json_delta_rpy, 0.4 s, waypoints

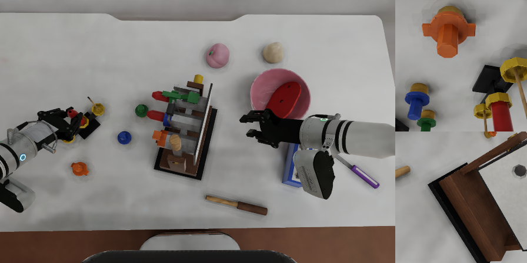R 347 -134 121, 30 65 -70, 59 45 67, 35. L 380 268 92, 66 -38 -65, 50 87 0, 20. Camera 149 3 782, 27 -3 -96, -1 -100 3

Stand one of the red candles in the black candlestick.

{"right": {"position": {"x": 94.0, "y": 65.1, "z": 22.0}, "rotation": {"roll": -11.6, "pitch": -16.9, "yaw": 17.1}, "grip": 0.63}, "left": {"position": {"x": -0.3, "y": -0.1, "z": -1.5}, "rotation": {"roll": -0.5, "pitch": 0.2, "yaw": 0.3}, "grip": 0.54}}
